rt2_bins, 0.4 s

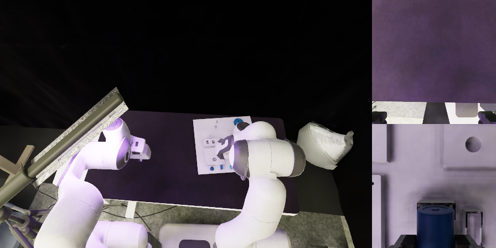R 484 -286 49, 0 0 -100, 8 -100 0, 32. L 328 243 305, 0 1 -100, -5 -100 -1, 78. Camera -102 -42 1215, 56 3 -83, 2 -100 -3

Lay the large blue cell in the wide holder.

0 128 128 122 128 128 128 255 128 128 128 128 128 128 0
